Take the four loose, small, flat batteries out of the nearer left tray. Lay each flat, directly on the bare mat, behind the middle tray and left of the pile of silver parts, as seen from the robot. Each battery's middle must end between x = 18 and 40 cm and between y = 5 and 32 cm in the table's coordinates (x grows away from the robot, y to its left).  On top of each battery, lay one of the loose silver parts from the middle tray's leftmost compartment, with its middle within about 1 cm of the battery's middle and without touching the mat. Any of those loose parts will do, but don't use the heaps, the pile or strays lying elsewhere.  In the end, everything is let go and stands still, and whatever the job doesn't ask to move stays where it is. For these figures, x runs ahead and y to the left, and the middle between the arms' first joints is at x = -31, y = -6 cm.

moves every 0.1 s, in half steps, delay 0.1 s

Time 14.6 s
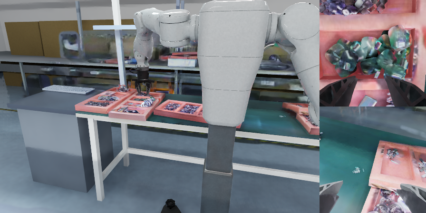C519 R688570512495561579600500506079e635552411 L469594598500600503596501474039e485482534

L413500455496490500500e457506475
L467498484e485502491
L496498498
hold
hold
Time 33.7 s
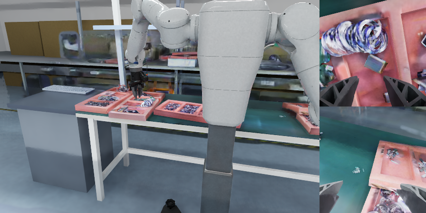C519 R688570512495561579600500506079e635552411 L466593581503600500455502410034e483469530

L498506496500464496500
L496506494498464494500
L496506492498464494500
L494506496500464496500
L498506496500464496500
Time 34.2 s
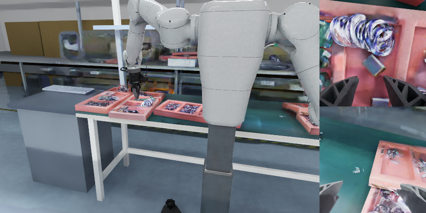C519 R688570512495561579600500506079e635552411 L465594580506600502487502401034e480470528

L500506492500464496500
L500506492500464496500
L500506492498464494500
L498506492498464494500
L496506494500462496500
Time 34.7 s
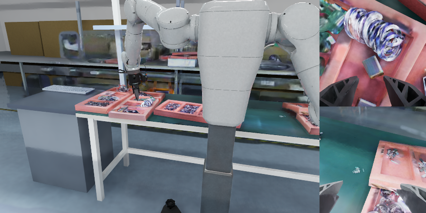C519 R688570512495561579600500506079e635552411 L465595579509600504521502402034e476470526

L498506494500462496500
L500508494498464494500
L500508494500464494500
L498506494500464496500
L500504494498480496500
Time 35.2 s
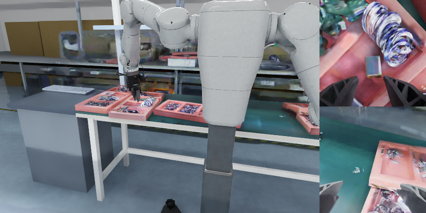C519 R688570512495561579600500506079e635552411 L464597578511599508553501415034e472471524

hold
hold
L498502496
L498502496
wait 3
L500508498
L502514498
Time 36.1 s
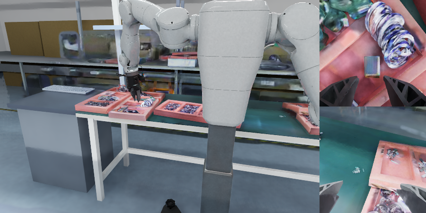C519 R688570512495561579600500506079e635552411 L464597577512599508557500418034e471471523

L500512500
L500510504
L500510504
L500512504
L500510504
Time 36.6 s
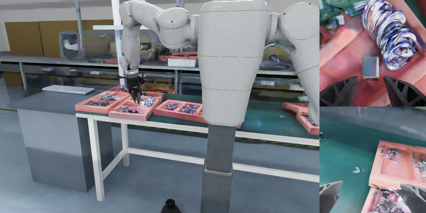C519 R688570512495561579600500506079e635552411 L464600577512599507557499418034e471473524

L500508504
L500508502
L500508502
L500506502
L500506504
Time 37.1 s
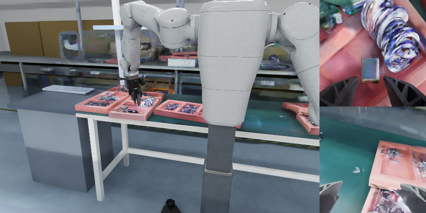C519 R688570512495561579600500506079e635552411 L465602577512599507557499418034e471475525

L500506504
L500506504
L500508504
L500508504
L502508504
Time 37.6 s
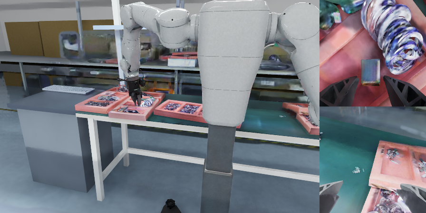C519 R688570512495561579600500506079e635552411 L465604577512599507557499418034e472477525

L502508504
L500506504
L500502504502502502466
L500502500500502502466
L500502498500500502475
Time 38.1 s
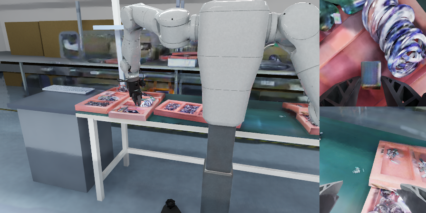C519 R688570512495561579600500506079e635552411 L465605578512599508557500418026e472477526

L500502498500500500475
L500502498500500500475
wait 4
L500478500e502482496
L500434500e505446486
L500418504e507434482
L500450506e503462488
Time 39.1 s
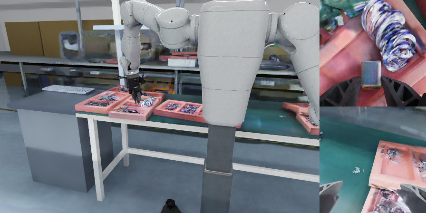C519 R688570512495561579600500506079e635552411 L465598577512599507557499418026e472473525

L500486500
hold
hold
hold
L501498510502500502490e506500504
L510494533506494504490e515500511
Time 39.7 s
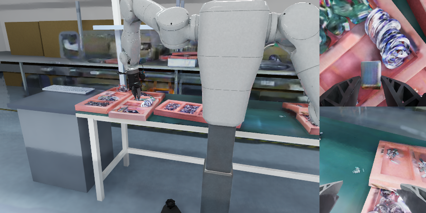C519 R688570512495561579600500506079e635552411 L465594578512599508557500418026e473468524

L522488563509488509490e529502522
L541482589511484509490e544504531
L564482602513480509490e558508538
L586488601513478509490e568514540
L613498589508478504490e574522541
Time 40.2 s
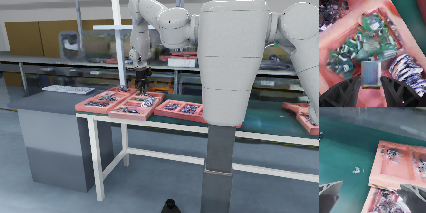C519 R688570512495561579600500506079e635552411 L475590597503598518569511429026e483469530

L634510568504480500490e580530541
L652520545498480498490e582534535
L659530516492482496490e580538529
L663536494488486493490e577540523
L650538473484488493490e569540516
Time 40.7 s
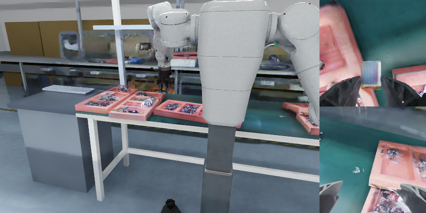C519 R688570512495561579600500506079e635552411 L511594608500599517582510444026e502476538

L630534466484492493490e557536511
L598526466486496495490e542528507
L559518478492498496490e524518503
L524508493e510508501
L504502500
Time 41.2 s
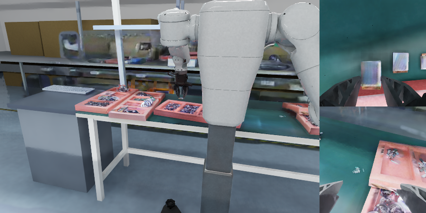C519 R688570512495561579600500506079e635552411 L536600601504600506586500449026e514483541

hold
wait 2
L502512502
L502524502
L500532498
L502530498
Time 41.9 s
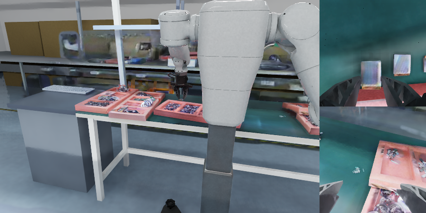C519 R688570512495561579600500506079e635552411 L536603601504600506586500449026e515485541

L502526500e520520501
L502522500e522516499
L496518502
L498514500
L500508500500500500514
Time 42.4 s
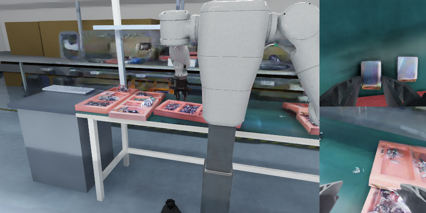C519 R688570512495561579600500506079e635552411 L536608601504600506586500449026e518489541

L500504500500500500512
L502502502500500500510
L502500500
hold
hold
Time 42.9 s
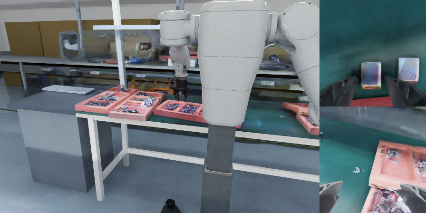C519 R688570512495561579600500506079e635552411 L536609601504600506586500449037e518490541

L500488500
L500476500
L498468502
L496468502
L496470502e508470496
